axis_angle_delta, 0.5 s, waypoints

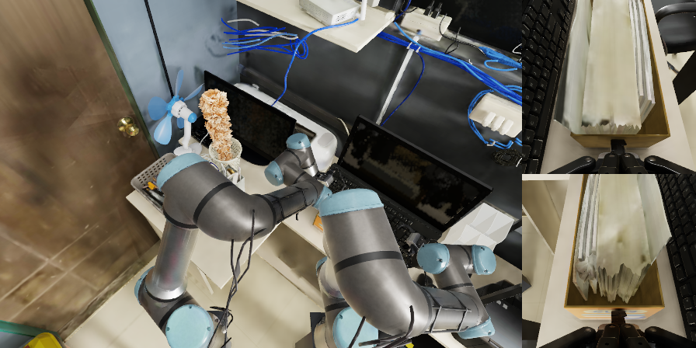R 257 -429 75, 32 38 -87, 76 -65 0, 0. L 454 -199 74, -32 -37 -87, -76 65 0, 0. Camera -97 48 1086, 57 -1 -82, 1 -100 2

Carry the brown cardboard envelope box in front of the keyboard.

right position: -0.9 -0.8 1.6; rotation: 0.99 -0.14 -0.05 0.6; gripper: 4.0
left position: 0.8 1.0 1.8; rotation: -0.63 -0.04 -0.78 0.8; gripper: 4.0
